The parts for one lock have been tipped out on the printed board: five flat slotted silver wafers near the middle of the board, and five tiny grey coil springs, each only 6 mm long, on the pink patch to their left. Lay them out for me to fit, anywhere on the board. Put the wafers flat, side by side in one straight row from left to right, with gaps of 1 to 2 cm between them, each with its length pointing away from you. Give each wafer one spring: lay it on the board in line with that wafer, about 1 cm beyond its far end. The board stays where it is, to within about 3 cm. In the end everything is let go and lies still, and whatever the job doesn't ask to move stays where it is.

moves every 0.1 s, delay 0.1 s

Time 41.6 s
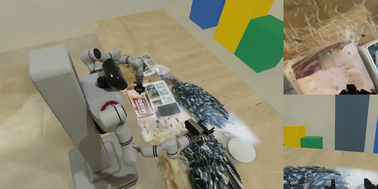C550 R603734392576525560562499422063e488724342 L495774485500600500599500488001e451704511

L494488504497513501500
L487488510495525501500
L479493515493534503500
L475497515492542504500
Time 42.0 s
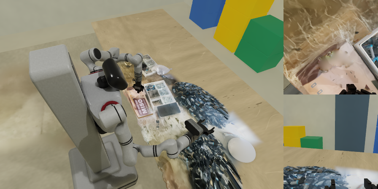C550 R603734392576525560562499422063e488724342 L491770486498600495592500462001e449701514

L474499517493543506500
L473499517494543508500
L479503514496534507500
L485507511498525505500
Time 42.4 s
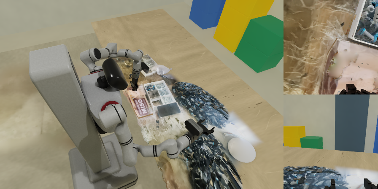C550 R603734392576525560562499422063e488724342 L481771491484598489552499414001e446695519

L492508506500512503500
L499507503
L501504501
hold
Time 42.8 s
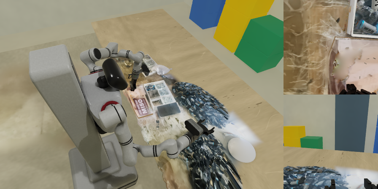C550 R603734392576525560562499422063e488724342 L478773493479597492538500407001e447695519

hold
hold
L500499501500500500508
L500498501500500500508
L500493501500500500506
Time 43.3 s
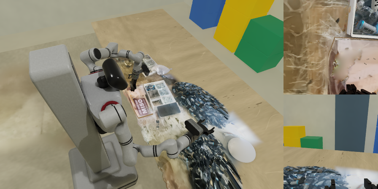C550 R603734392576525560562499422063e488724342 L478773493479597491538500407003e447695519

L499489502
L507489497503498493500
L514492493506496486500
L514495492506497485500
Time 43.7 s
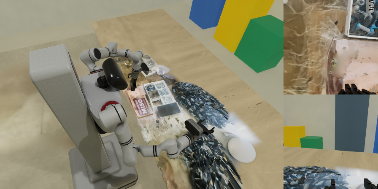C550 R603734392576525560562499422063e488724342 L480770492485599494540500408006e446694520

L512497495506497487500
L506499497503498493500
L501500498
hold
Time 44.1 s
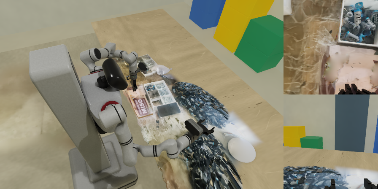C550 R603734392576525560562499422063e488724342 L484769490499600500543500410006e442696520

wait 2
L504504501500499499500
L507509503500497499500
L504510503
L502509501
